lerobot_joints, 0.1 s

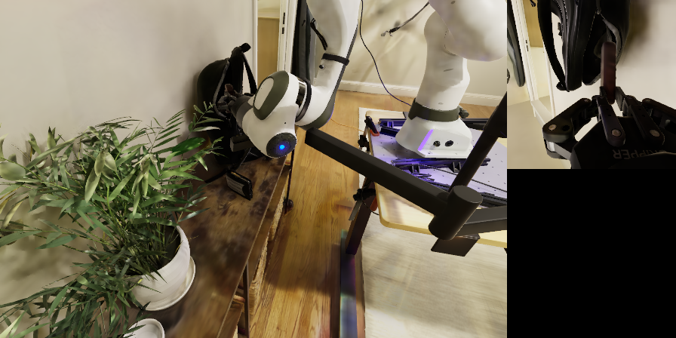R joints 18 38 20 -114 -98 83 150, 609 121 344, 61 -79 -4, 79 61 -1, 21. Camera 340 848 656, 20 -76 -62, -97 -26 0
{"j1.pos": 18.3, "j2.pos": 37.9, "j3.pos": 20.0, "j4.pos": -113.9, "j5.pos": -97.6, "j6.pos": 82.8, "j7.pos": 150.3, "grip.pos": 24}

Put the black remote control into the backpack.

{"j1.pos": 15.2, "j2.pos": 39.6, "j3.pos": 18.0, "j4.pos": -111.8, "j5.pos": -98.8, "j6.pos": 87.3, "j7.pos": 150.3, "grip.pos": 0}
